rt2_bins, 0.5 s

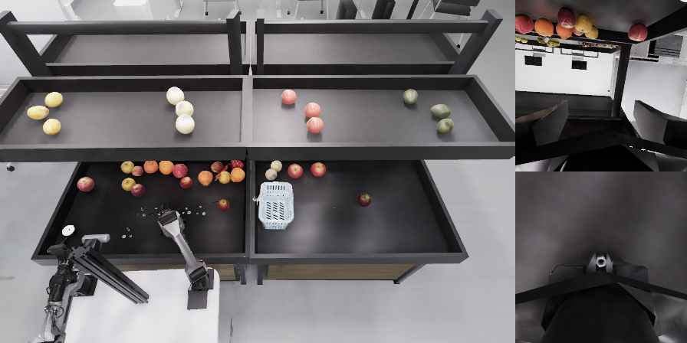R 311 -105 19, -1 0 -100, -53 85 1, 12. L 182 312 276, 99 8 -15, -9 99 -9, 86. Camera -445 -565 1627, 60 -2 -80, -4 -100 0

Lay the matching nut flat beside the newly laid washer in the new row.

0 129 127 131 128 128 127 173 128 128 128 128 128 128 0
